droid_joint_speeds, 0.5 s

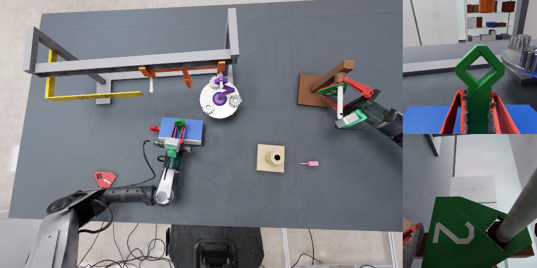R joints 4 117 -105 -57 46 -51, 519 -388 145, 66 75 -3, 5 -1 100, 97. L joints 15 147 -62 145 77 -90, 427 105 90, 98 -20 -7, -20 -98 -5, 19. Camera 304 -8 717, 15 7 -99, -2 -100 -7

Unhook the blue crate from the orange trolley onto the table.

[0.00, 0.00, 0.00, 0.00, 0.00, 0.00, 0.00, 0.01, 0.01, -0.01, 0.00, 0.00, 0.01, 0.98]
